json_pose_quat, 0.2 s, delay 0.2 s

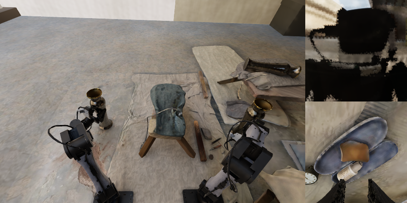R 179 -490 93, -16 -23 -96, 33 -93 17, 27. L 475 363 182, 85 -51 14, -52 -85 3, 80. Camera -115 28 870, 68 -1 -73, -2 -100 0
{"right": {"position": [0.179, -0.490, 0.093], "rotation": [0.103, 0.977, 0.160, -0.100], "gripper": 0.027}, "left": {"position": [0.475, 0.363, 0.182], "rotation": [0.216, 0.634, -0.166, 0.724], "gripper": 0.080}}

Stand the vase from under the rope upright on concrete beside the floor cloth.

{"right": {"position": [0.179, -0.490, 0.094], "rotation": [0.103, 0.976, 0.161, -0.099], "gripper": 0.031}, "left": {"position": [0.476, 0.375, 0.177], "rotation": [0.194, 0.639, -0.151, 0.729], "gripper": 0.045}}
